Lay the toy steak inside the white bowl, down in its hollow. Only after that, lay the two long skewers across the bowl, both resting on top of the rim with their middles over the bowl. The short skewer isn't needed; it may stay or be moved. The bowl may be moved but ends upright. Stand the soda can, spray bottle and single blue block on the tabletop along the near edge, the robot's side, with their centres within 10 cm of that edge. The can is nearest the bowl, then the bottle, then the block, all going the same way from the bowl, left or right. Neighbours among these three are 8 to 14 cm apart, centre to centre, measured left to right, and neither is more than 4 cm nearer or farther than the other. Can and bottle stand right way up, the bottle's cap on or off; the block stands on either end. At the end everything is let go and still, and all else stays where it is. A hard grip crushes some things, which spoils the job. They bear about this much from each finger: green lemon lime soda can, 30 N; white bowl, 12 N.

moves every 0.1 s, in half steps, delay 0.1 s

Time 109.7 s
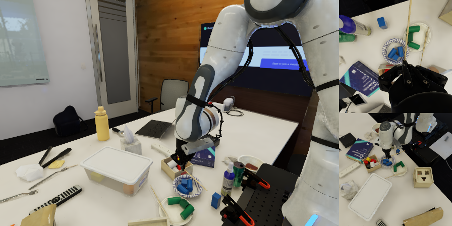C520 R523624412501600502412501453004e565465367

R596448524499534502497
R592448521500534500497
R594450520499534502497
R592450518499536502497
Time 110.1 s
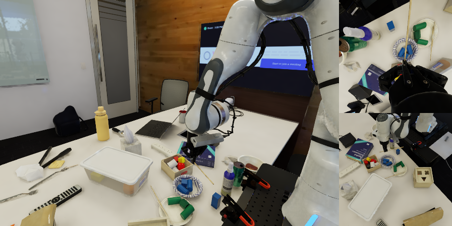C520 R535619419501600503405502468004e572461366

R591452517499536502497
R592454516499536502497
R592456516499536502497
R589458513496536502497
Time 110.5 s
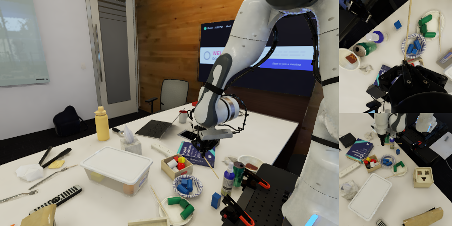C520 R548615425501600505401502486004e578458366

R591458513496536502497
R592460516498536503497
R590462514498534503497
R590464514499534502497
